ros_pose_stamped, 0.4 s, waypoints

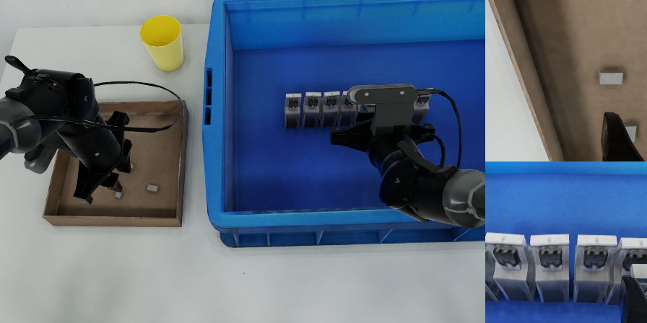R 378 -153 88, 84 2 -55, 3 -100 1, 15. L 280 248 63, -1 -1 -100, 97 -25 -1, 27. Camera -19 -1 715, 45 7 -89, 3 -100 -6
right_pose: {position: {x: 0.3779, y: -0.1534, z: 0.0881}, orientation: {x: -0.880, y: -0.015, z: -0.475, w: 0.005}}
right_gripper: {position: 0.0152}
left_pose: {position: {x: 0.2805, y: 0.2476, z: 0.0629}, orientation: {x: 0.791, y: 0.611, z: -0.009, w: 0.001}}
left_gripper: {position: 0.0272}

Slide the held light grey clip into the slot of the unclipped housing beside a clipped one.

right_gripper: {position: 0.0118}
left_pose: {position: {x: 0.2765, y: 0.2541, z: 0.0449}, orientation: {x: 0.788, y: 0.615, z: -0.011, w: -0.011}}
left_gripper: {position: 0.0275}
